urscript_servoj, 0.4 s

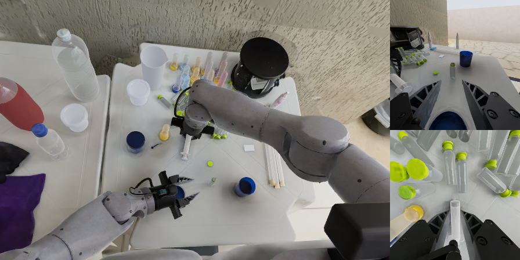R joints -32 -98 -8 -36 152 24 -61, 425 65 21, -2 1 -100, -25 -97 0, 17. L joints 90 -37 -30 -86 -26 -29 -22, 241 63 53, 32 -89 -34, -94 -34 1, 42. Camera 58 197 880, 41 -16 -90, -5 -99 15
servoj([-0.5506, -1.7121, -0.1422, -0.6215, 2.6488, 0.4137, -1.0655]) # right
rq_move(203) # right
servoj([1.5654, -0.6477, -0.5240, -1.4939, -0.4590, -0.5041, -0.3765]) # left
rq_move(126) # left

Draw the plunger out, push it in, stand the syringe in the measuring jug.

servoj([-0.5365, -1.4562, 0.0368, -0.9660, 2.8700, 0.1755, -1.2100]) # right
rq_move(255) # right
servoj([1.5603, -0.5382, -0.5655, -1.5488, -0.5688, -0.5584, -0.4379]) # left
rq_move(125) # left
